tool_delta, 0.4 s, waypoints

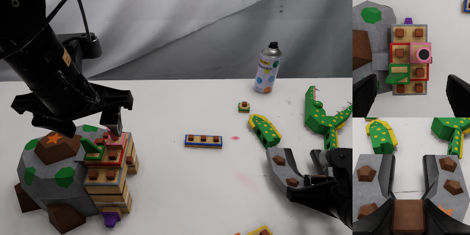R 258 415 250, 6 62 78, 100 2 -9, 30. L -149 266 270, 5 97 24, 100 -4 -5, 75. Camera 471, -3 68 73, 100 5 0

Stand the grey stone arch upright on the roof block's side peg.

R563415470532487543486 L500500500500500500501
